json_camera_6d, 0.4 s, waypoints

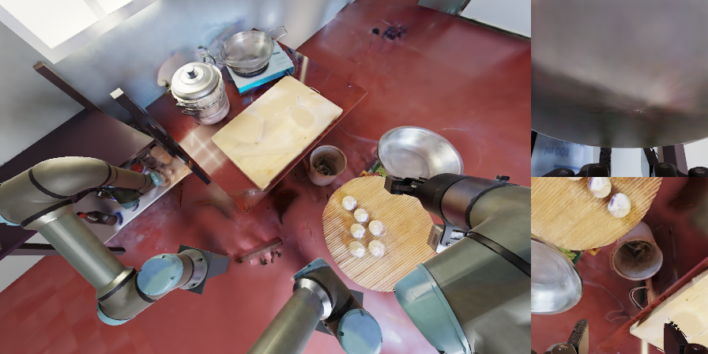R 324 10 433, 18 -17 97, -98 -9 16, 60. L -933 55 1072, -73 14 67, -14 93 -35, 25. Camera 1029, -10 -36 -93
{"right": {"position": [0.324, 0.010, 0.433], "rotation": [-0.064, 0.982, 0.180, -0.982, -0.094, 0.164], "gripper": 0.060}, "left": {"position": [-0.933, 0.055, 1.072], "rotation": [0.670, 0.352, 0.653, -0.144, 0.925, -0.352], "gripper": 0.025}}

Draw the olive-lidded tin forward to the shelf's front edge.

{"right": {"position": [0.220, 0.016, 0.479], "rotation": [0.099, 0.970, 0.220, -0.992, 0.081, 0.093], "gripper": 0.060}, "left": {"position": [-0.920, 0.058, 1.072], "rotation": [0.687, 0.349, 0.637, -0.147, 0.926, -0.349], "gripper": 0.025}}
